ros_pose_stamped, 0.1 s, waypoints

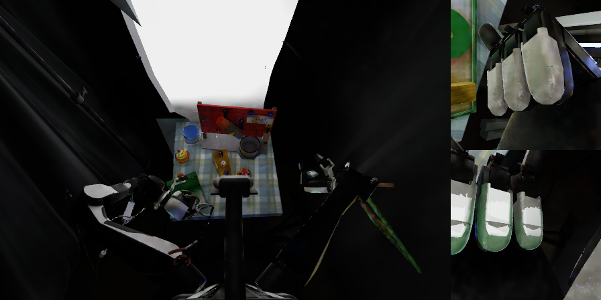R 410 -337 145, 93 -5 -37, 22 -72 66, 60, tips 47 121 71, 59 41 84, 27 85 -5, 45 78 -12, 57 81 -32. L 264 159 41, 21 -27 -94, -78 -62 0, 57, tips 35 -115 75, 39 -35 83, 18 -76 6, 34 -76 -8, 48 -75 -21. Camera -30 3 1076, 47 2 -88, 1 -100 -1
right_pose: {position: {x: 0.4104, y: -0.3368, z: 0.1451}, orientation: {x: 0.772, y: 0.298, z: 0.512, w: 0.231}}
right_gripper: {position: 0.0595}
right_thumb: {thumb_x: 0.0474, thumb_y: 0.1207, thumb_z: 0.0708}
right_index: {index_x: 0.0588, index_y: 0.0411, index_z: 0.0841}
right_middle: {middle_x: 0.0271, middle_y: 0.0849, middle_z: -0.0045}
right_ring: {ring_x: 0.0451, ring_y: 0.0782, ring_z: -0.0121}
right_little: {little_x: 0.0567, little_y: 0.0805, little_z: -0.0317}
left_pose: {position: {x: 0.2642, y: 0.1595, z: 0.0406}, orientation: {x: 0.887, y: -0.429, z: 0.157, w: 0.074}}
left_gripper: {position: 0.0573}
left_thumb: {thumb_x: 0.0350, thumb_y: -0.1149, thumb_z: 0.0749}
left_index: {index_x: 0.0394, index_y: -0.0346, index_z: 0.0831}
left_middle: {middle_x: 0.0184, middle_y: -0.0761, middle_z: 0.0055}
left_ring: {ring_x: 0.0336, ring_y: -0.0756, ring_z: -0.0079}
left_little: {little_x: 0.0485, little_y: -0.0753, little_z: -0.0211}

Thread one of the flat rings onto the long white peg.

right_pose: {position: {x: 0.4104, y: -0.3368, z: 0.1452}, orientation: {x: 0.773, y: 0.298, z: 0.511, w: 0.230}}
right_gripper: {position: 0.0627}
right_thumb: {thumb_x: 0.0474, thumb_y: 0.1205, thumb_z: 0.0708}
right_index: {index_x: 0.0589, index_y: 0.0419, index_z: 0.0839}
left_pose: {position: {x: 0.2663, y: 0.1575, z: 0.0326}, orientation: {x: 0.885, y: -0.433, z: 0.156, w: 0.068}}
left_gripper: {position: 0.0633}
left_thumb: {thumb_x: 0.0351, thumb_y: -0.1142, thumb_z: 0.0748}
left_index: {index_x: 0.0395, index_y: -0.0352, index_z: 0.0830}
